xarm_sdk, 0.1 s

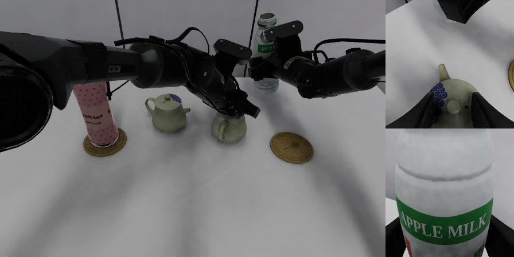R 622 -183 131, 93 19 -30, 25 -95 19, 67. L 490 -89 88, 53 -45 -72, -65 -76 -1, 34. Camera 27 4 442, 73 -1 -68, 0 -100 2
right.set_servo_cartesian([622.1, -182.7, 131.4, 147.3, -69.2, 46.0])
right.set_gripper_position(571)
left.set_servo_cartesian([489.9, -89.1, 88.1, -179.5, -43.9, -40.8])
left.set_gripper_position(293)

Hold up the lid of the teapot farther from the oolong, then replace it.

right.set_servo_cartesian([622.1, -182.7, 131.6, 147.2, -69.2, 46.1])
right.set_gripper_position(304)
left.set_servo_cartesian([492.3, -90.5, 90.8, -179.4, -44.3, -40.8])
